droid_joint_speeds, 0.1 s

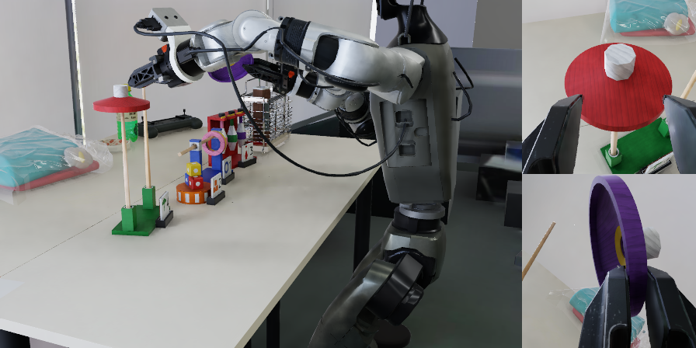R joints -41 -25 49 -45 3 48 -31, 301 34 269, 82 47 33, 24 -80 55, 10. L joints -31 102 -11 13 -90 33 -25, 364 316 271, 90 -24 -37, -26 -97 0, 45. Camera -159 1178 400, 34 -90 -27, -93 -35 0

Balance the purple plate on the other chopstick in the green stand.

[-0.64, 0.13, 0.43, 0.65, -0.25, 0.05, 0.12, 1.00, 0.00, 0.00, 0.00, 0.00, 0.00, 0.00, 0.00, 0.45]
